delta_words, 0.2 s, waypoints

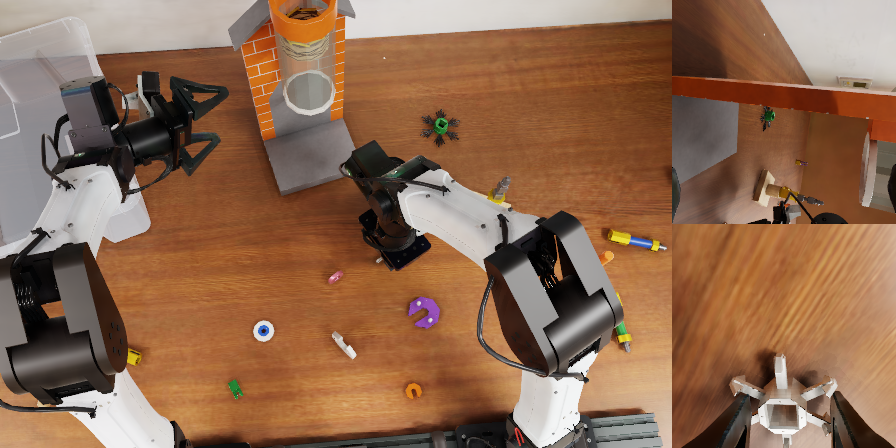R 94 874 297, 1 100 1, 57 0 -82, 38. L -177 721 456, 76 33 55, 27 -94 19, 99. Camera 893, 0 93 37, 100 0 0

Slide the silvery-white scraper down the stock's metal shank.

R left 3 down 1 away 1 tipaway 0 close 1 L right 0 tipaway 0
